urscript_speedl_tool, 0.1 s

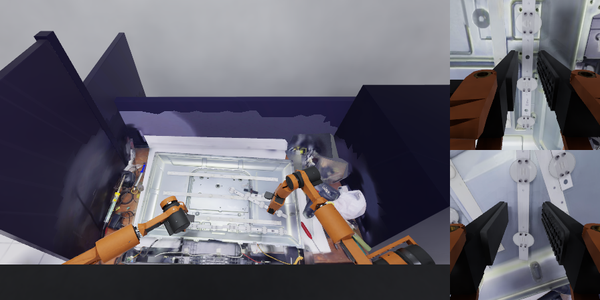R 214 915 424, -1 98 20, 45 -18 88, 34. L -171 923 348, -1 98 18, -6 18 -98, 19. Base. Camera 1030, 0 77 64, 100 0 0

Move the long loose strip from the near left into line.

speedl(in_tool([0.030, 0.002, 0.018, -0.09, 0.02, -0.08]), a=5) # right
rq_move(150) # right
speedl(in_tool([0.001, -0.003, 0.030, 0.00, 0.00, 0.00]), a=5) # left
rq_move(190) # left
set_base([0.000, 0.000, 0.00])
